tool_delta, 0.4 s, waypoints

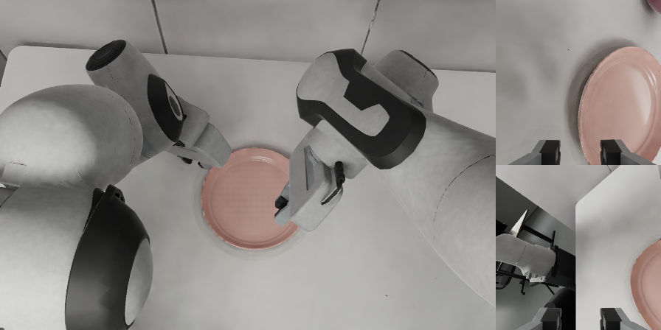R 52 807 242, -60 61 -51, 7 68 73, 28. L -95 945 377, 39 89 -23, 79 -45 -42, 29. Camera 1015, 0 93 36, 100 0 0

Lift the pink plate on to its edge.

R489484500500496494502 L504499505501501501502
